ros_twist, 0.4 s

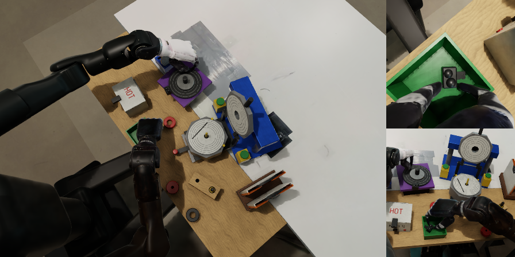R 369 119 21, -21 32 -92, 57 81 15, 21, tips -19 86 181, -20 127 190, -27 87 128, -44 92 126, -64 97 121. L 621 210 68, 0 -28 -96, 98 -20 6, 0, tips -2 112 160, -3 141 166, 13 111 115, 30 104 112, 46 110 111. Camera 399 -187 917, 13 24 -96, 85 -52 -1

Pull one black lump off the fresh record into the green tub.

right_twist: {linear: {x: 0.036, y: -0.001, z: 0.089}, angular: {x: -0.11, y: -0.21, z: 0.08}}
right_gripper: {position: 0.030}
right_thumb: {thumb_x: 0.000, thumb_y: -0.003, thumb_z: 0.001}
right_index: {index_x: 0.000, index_y: 0.003, index_z: 0.001}
right_middle: {middle_x: 0.000, middle_y: 0.000, middle_z: 0.000}
right_ring: {ring_x: 0.000, ring_y: 0.000, ring_z: 0.000}
right_little: {little_x: 0.000, little_y: 0.000, little_z: 0.000}
left_twist: {linear: {x: 0.000, y: -0.002, z: 0.001}, angular: {x: -0.01, y: 0.00, z: 0.00}}
left_gripper: {position: 0.000}
left_thumb: {thumb_x: 0.000, thumb_y: 0.000, thumb_z: 0.000}
left_index: {index_x: 0.000, index_y: 0.000, index_z: 0.000}
left_middle: {middle_x: 0.000, middle_y: 0.000, middle_z: 0.000}
left_ring: {ring_x: 0.000, ring_y: 0.000, ring_z: 0.000}
left_little: {little_x: 0.000, little_y: 0.000, little_z: 0.000}
